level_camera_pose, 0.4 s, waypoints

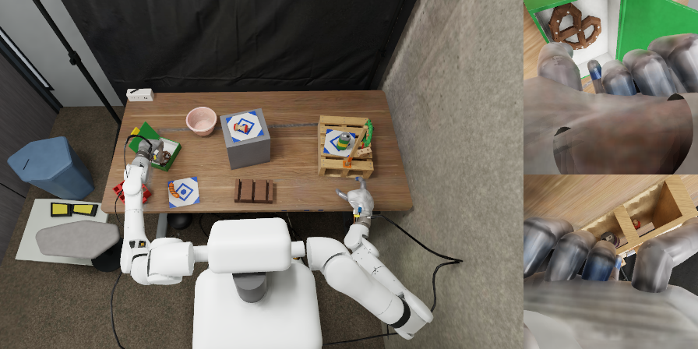R 368 1261 592, -47 53 70, -86 -12 -49, 95, tips -57 -118 216, -67 -232 217, -19 -163 137, 1 -167 131, 22 -172 125. L -492 1261 771, -11 98 17, -25 -19 95, 27, tips -42 143 214, -43 192 217, -11 152 136, 10 155 132, 31 158 127. Camera 1350, -1 89 46, 100 1 0
R592815398453553570414488451095t500500500i500500500m500500500r500500500l500500500 L377815443489598517475481595027t500500500i500500500m500500500r500500500l500500500

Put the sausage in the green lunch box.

L384815424485598515510486599037t499497501i499503501
